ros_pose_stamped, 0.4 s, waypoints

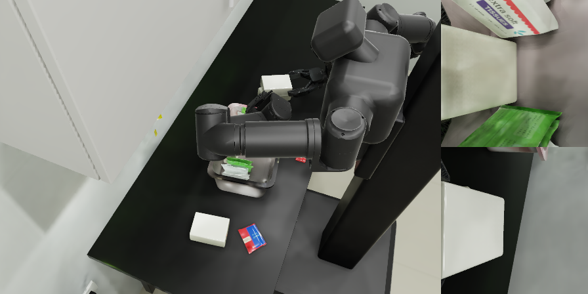R 241 -364 74, 85 43 -29, 45 -89 1, 85. L 331 20 106, 47 7 -88, -14 99 0, 91. Camera 59 803 1167, 23 -55 -80, -92 -39 1
right_pose: {position: {x: 0.2408, y: -0.3637, z: 0.0735}, orientation: {x: -0.782, y: -0.188, z: -0.579, w: 0.135}}
right_gripper: {position: 0.0853}
left_pose: {position: {x: 0.3308, y: 0.0203, z: 0.1062}, orientation: {x: -0.069, y: 0.967, z: 0.018, w: 0.243}}
left_gripper: {position: 0.0909}

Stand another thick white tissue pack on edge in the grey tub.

right_pose: {position: {x: 0.2407, y: -0.3635, z: 0.0793}, orientation: {x: -0.782, y: -0.187, z: -0.579, w: 0.135}}
right_gripper: {position: 0.0632}
left_pose: {position: {x: 0.3292, y: 0.0206, z: 0.1093}, orientation: {x: -0.070, y: 0.967, z: 0.018, w: 0.243}}
left_gripper: {position: 0.1003}
